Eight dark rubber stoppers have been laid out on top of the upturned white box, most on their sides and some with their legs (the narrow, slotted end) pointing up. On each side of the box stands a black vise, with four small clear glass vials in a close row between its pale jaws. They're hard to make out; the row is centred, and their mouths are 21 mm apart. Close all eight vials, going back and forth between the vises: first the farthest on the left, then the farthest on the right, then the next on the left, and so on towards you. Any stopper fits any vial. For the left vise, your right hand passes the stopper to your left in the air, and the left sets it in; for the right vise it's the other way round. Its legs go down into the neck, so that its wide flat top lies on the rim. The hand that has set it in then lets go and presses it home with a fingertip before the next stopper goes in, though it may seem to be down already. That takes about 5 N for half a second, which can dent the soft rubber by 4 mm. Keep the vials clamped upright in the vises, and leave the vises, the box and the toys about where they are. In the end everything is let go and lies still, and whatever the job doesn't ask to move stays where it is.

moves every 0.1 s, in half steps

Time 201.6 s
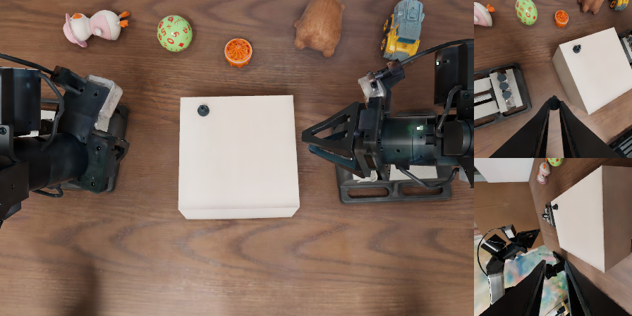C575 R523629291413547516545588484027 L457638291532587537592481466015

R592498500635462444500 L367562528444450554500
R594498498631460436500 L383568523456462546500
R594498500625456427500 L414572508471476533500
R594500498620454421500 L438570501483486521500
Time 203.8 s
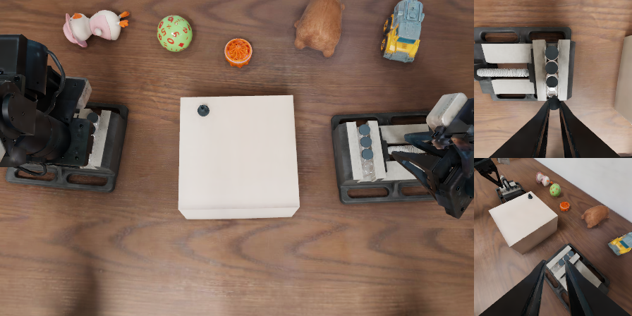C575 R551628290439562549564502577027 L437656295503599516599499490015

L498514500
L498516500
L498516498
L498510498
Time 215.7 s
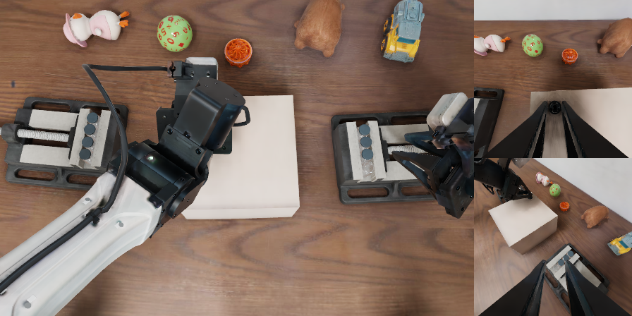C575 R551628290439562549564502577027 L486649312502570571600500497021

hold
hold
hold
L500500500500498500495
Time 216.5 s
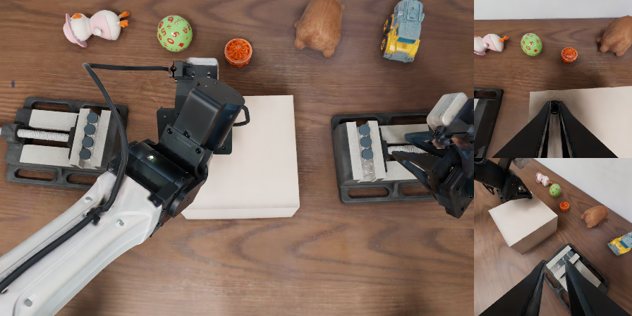C575 R551628290439562549564502577027 L486650312503570571600500496011

L500496500502498500495
L500498500500498500495
L500498500500498500495
L500496500502500500495
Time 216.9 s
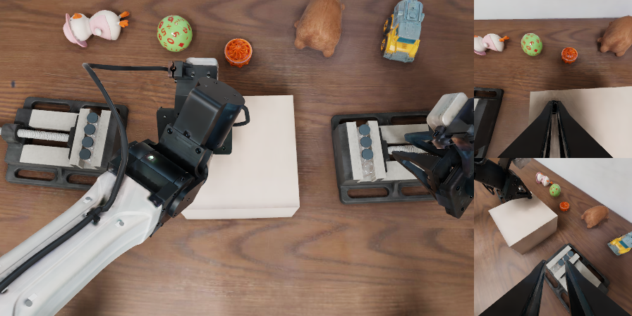C575 R551628290439562549564502577027 L486650312503570571600500496008

L500496502502500500495
L502498500500500500507
hold
hold
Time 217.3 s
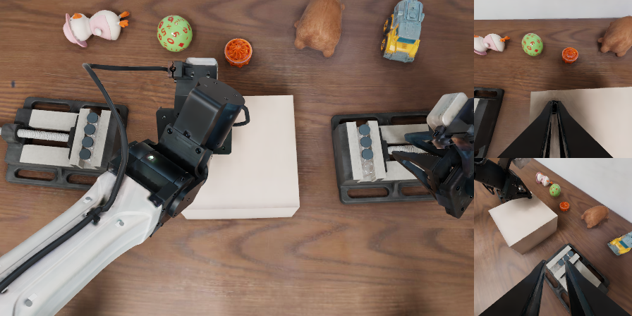C575 R551628290439562549564502577027 L486650312502570571600501496008

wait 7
L500496502
hold
hold
L502490502
L502482502
L504462502
L506444504
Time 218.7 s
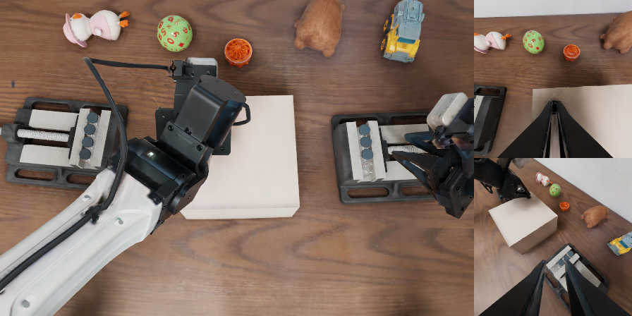C575 R551628290439562549564502577027 L485649311500573569600503496008

L512434503501500484500
L516432499495498472500
L527436487480496449500
L533442481467492430500
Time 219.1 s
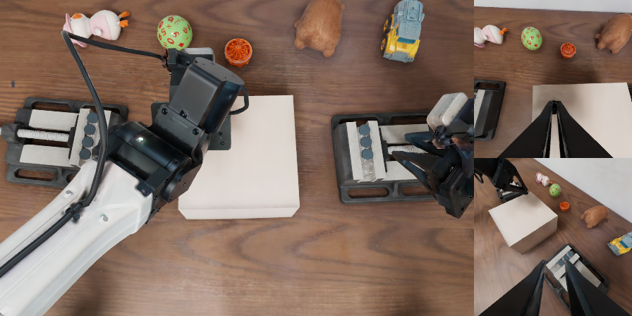C575 R551628290439562549564502577027 L486644309506579561600493499008

R490498500502498502500 L543444472452486412500
R480496499504498502500 L556442464438482399500
R446492494512496509500 L566440459429478395500
R415494482513492515500 L572442455419476392500
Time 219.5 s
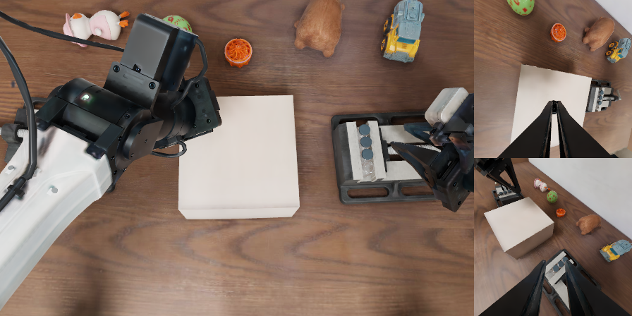C575 R548624292439557555563492577027 L490637304536586536587455521008

R377500467511486531500 L572452449409476396500
R357502464508482542500 L570456445400476398500
R354508460498476550500 L568450447398478401500
R360514456488474552500 L564442449396480405500
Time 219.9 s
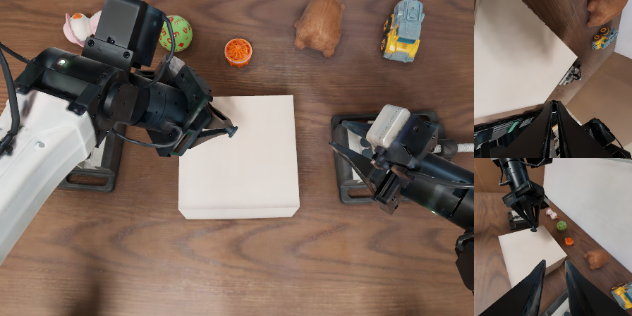C575 R526618291424533556554484582027 L498633298570571505555442559008

R383526467478478543500 L554440454406484416500
R403536474472480535500 L542442458415488428500
R437548487469488521500 L528456465436494447500
R458554492469494511500 L515478469450498462500
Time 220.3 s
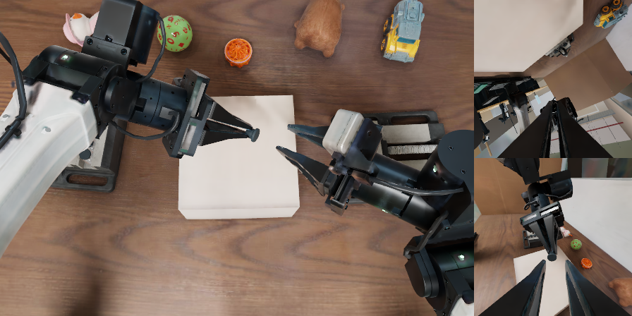C575 R511617289414520547547493588027 L504625294588546490534453581008

R478546493476498505500 L505492480467500477500
R488542493482500501500 L499498484479500485500
R494538494486502499500 L497502488484500489500
R494538492488502499500 L496506490488500491500
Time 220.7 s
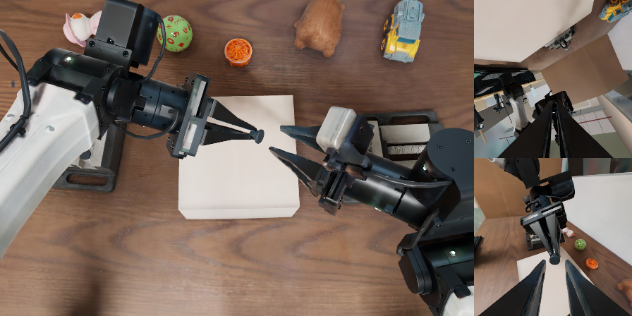C575 R510617289413520546546497589027 L505624293591540487531458585008

R494540492488502497500 L494506490490500492500
R494540492486502497500 L496504494494500494500
R498532496490502498500 L498500496
R500522498492502498500
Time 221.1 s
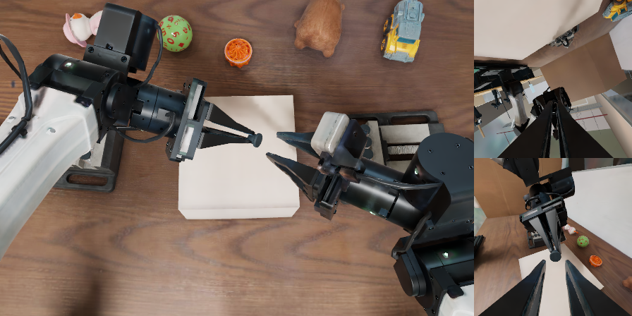C575 R509621288413522545546501589027 L505625292592536485530460587008

R500512498
R500504498
hold
hold
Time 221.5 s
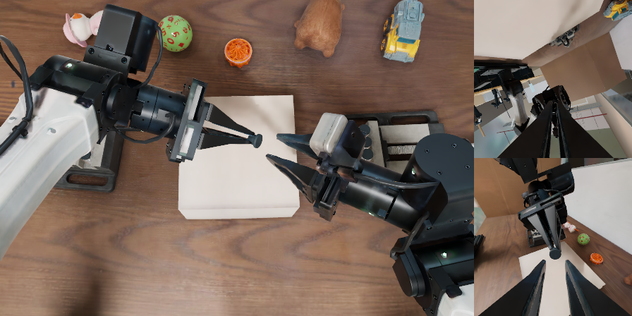C575 R509622288414523545547502588027 L505625292592536485530461587008

hold
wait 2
R496500502
R494502504
R488504507500498502500
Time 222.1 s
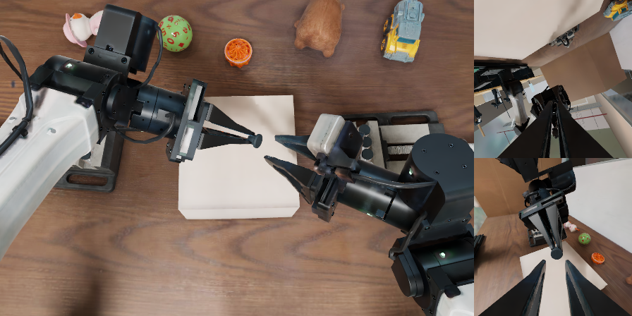C575 R508623288414524544546502589027 L505625292592536485530460587008

R483506511
R481506513500498502500
R481502515
R485496515
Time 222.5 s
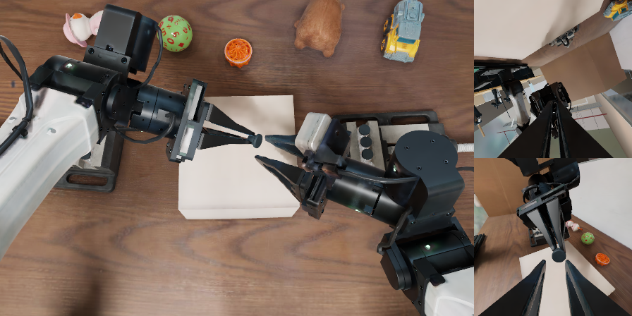C575 R505626288413524542545504589027 L505625292592536485530460587008

R487490515
R493484514
R495482514506500500500
R497480512506500502500
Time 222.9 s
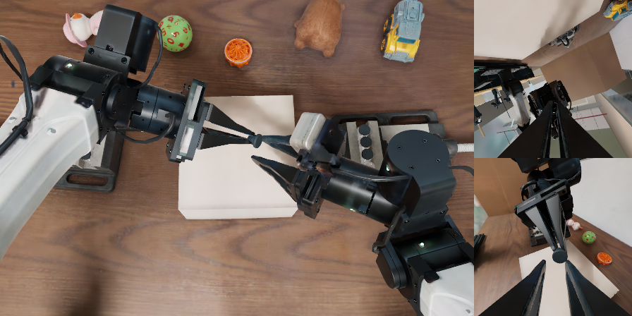C575 R505627289413525542545505589027 L505625292592536485530460587008

R497478512508500502500
R497478512508500502500
R497478512508500502500
R497480512506500500500
R498484510
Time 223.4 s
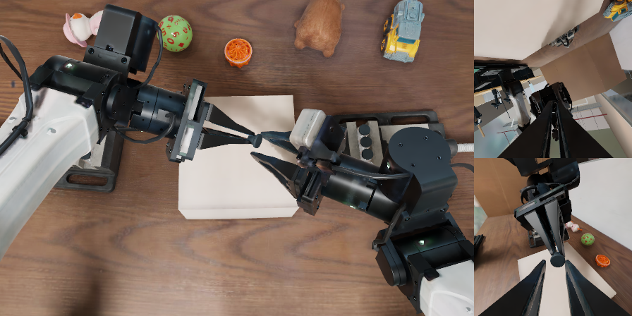C575 R504625290413524543545503589027 L505625292592536485530460587008

R500490506
hold
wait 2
R500500500500500500495
R500500500500500500495
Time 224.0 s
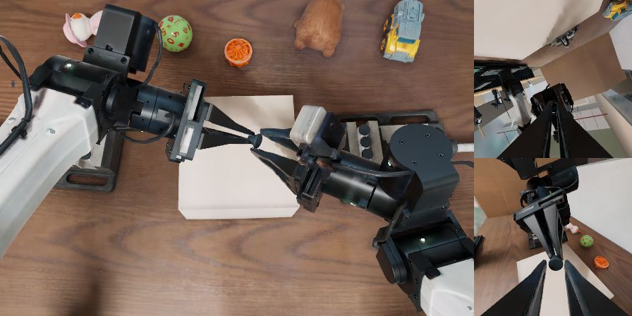C575 R504624290413523543545502589025 L505625292592536485530460587008

R500502500500500500494
R500502500500500500494
R500500500500500500494
R500500500500500500494
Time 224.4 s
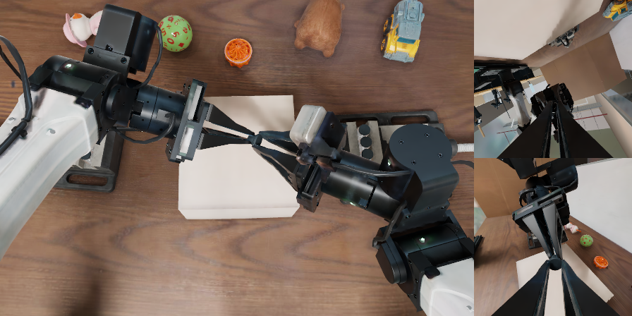C575 R504624290413523544545502589016 L505625292592536485530460587008

R500500500500500500494
R500500498500500500495
R500500498500500500495
R500500498500500500495
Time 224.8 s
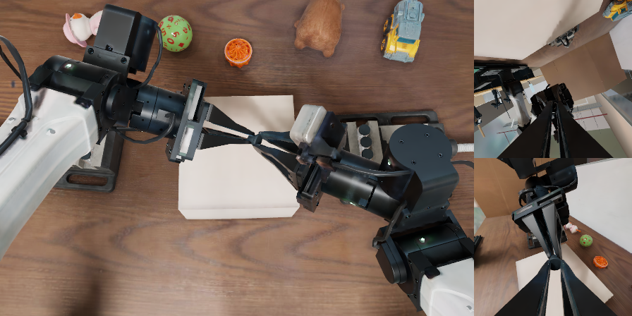C575 R504624291413523544545502589015 L505625292592536485530460587008

R500500498500500500507
hold
hold
hold
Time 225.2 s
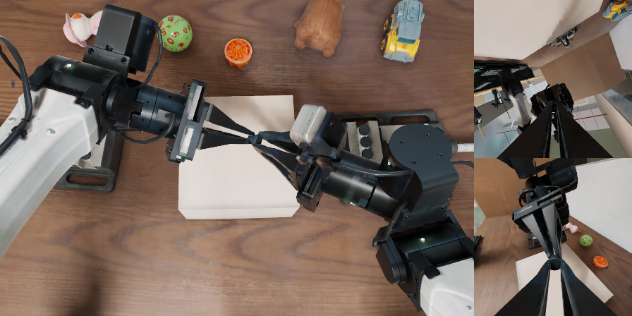C575 R504624291413523544545502589015 L505625292592536485530460587008

L500500500500500500514
L500500500500500500514
L500500500500500500507
hold
